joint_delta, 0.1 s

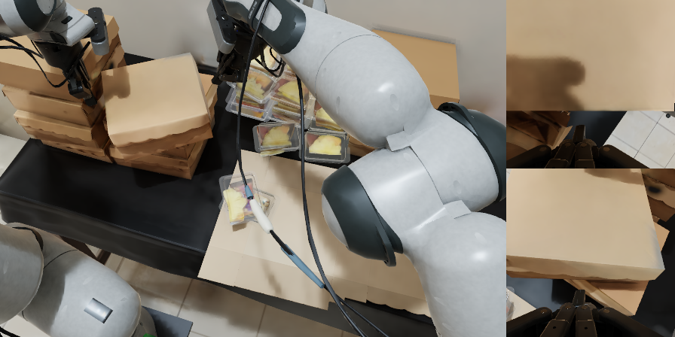R joints 53 44 -23 -68 51 112 -107, 548 276 263, -18 51 -84, 84 53 15, 0. L joints -12 -15 40 -134 5 117 79, 398 515 276, -5 -13 -99, -83 -55 11, 0. Camera -98 -5 954, 53 16 -83, 29 -96 0

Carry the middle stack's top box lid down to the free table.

R520500502480503539503499 L497506503471489545504500
